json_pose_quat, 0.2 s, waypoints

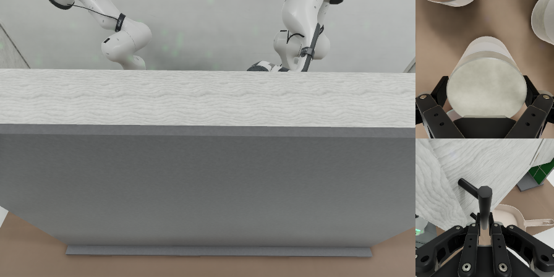R 374 -696 356, 26 71 -65, 94 -34 0, 16. L 472 117 83, -1 1 -100, 92 -38 -2, 88. Camera 1055 -30 879, -60 0 -80, -1 100 1
{"right": {"position": [0.374, -0.696, 0.356], "rotation": [0.238, -0.742, -0.524, -0.342], "gripper": 0.016}, "left": {"position": [0.472, 0.117, 0.083], "rotation": [0.008, -0.831, -0.557, 0.003], "gripper": 0.088}}

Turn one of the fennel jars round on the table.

{"right": {"position": [0.379, -0.693, 0.358], "rotation": [0.242, -0.741, -0.523, -0.345], "gripper": 0.000}, "left": {"position": [0.473, 0.116, 0.085], "rotation": [0.002, -0.831, -0.556, 0.000]}}
